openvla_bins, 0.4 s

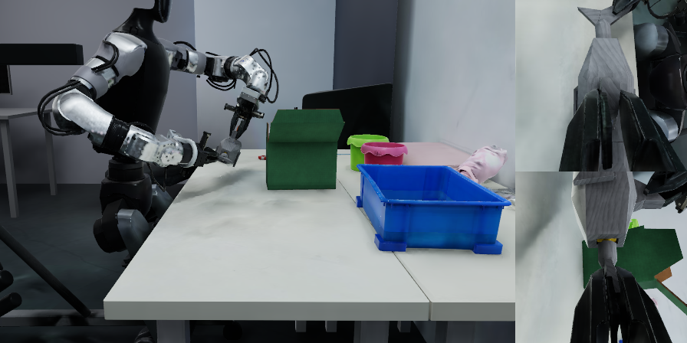R -100 -36 1080, 58 4 81, 37 -90 -22, 5. L -58 -96 1165, -35 86 -37, -93 -37 1, 12. Camera 272, 0 -98 -20

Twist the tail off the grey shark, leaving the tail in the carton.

127 129 123 128 128 128 0 128 128 128 128 128 128 0
